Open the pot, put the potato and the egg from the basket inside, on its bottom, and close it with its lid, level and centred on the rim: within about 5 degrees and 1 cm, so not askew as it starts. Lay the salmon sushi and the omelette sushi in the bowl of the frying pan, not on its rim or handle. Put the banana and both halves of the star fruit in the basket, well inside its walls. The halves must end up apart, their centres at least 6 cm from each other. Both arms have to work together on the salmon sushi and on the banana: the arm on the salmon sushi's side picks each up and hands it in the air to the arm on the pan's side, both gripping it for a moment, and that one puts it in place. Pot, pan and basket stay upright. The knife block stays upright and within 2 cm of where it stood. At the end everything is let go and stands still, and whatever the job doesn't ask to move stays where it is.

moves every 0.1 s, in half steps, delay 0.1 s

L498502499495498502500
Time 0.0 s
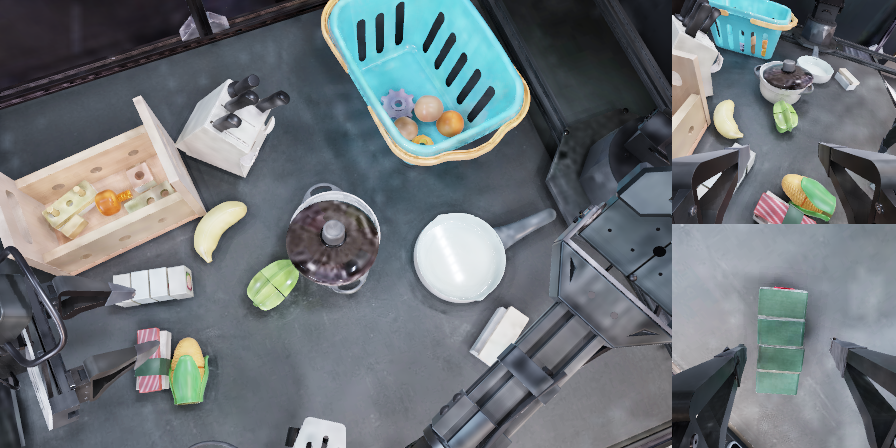C574 R488667222471595508524499597064 L450643265580548536449523583064

L498504499490494504500
L498506499487492506500
L503500499487492506500
L506498500484490507500
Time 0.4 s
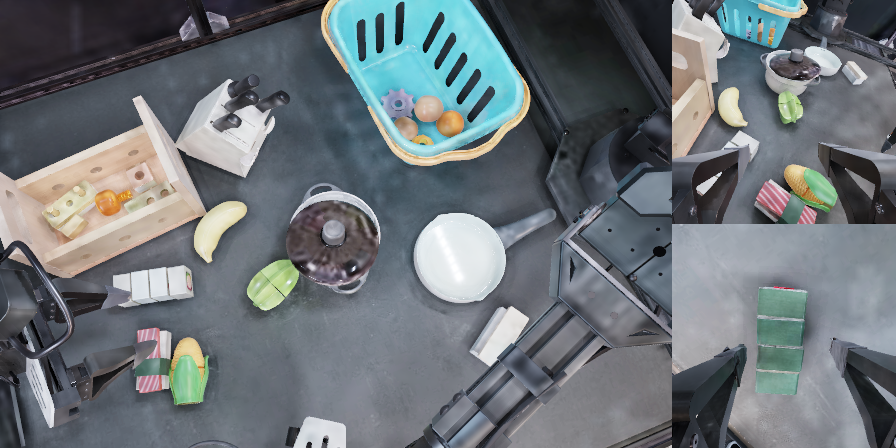C574 R488667222471596508524499597064 L448646265576554536444527578064

L507498498482490508500
L506500496479488509500
L506500496477488508500
L506502496477486510495
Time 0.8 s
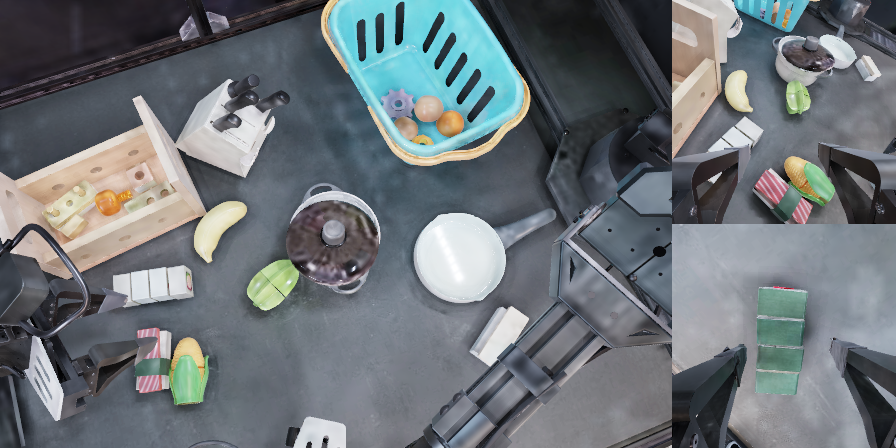C574 R488667222471596508524499597064 L447648265569564534436533569064

L506502496476484512495
L506504496475484514500
L504504495474484516500
L504504495472482517500
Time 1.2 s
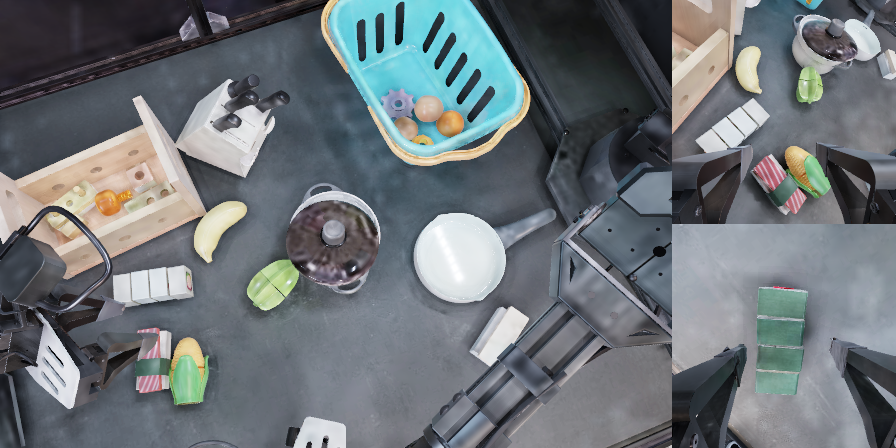C574 R488667222471596508524499597064 L446651264559575530425536556060

L503502499470480516500
L503502499469478518500
L502504501469476518500
L502502501471476519494
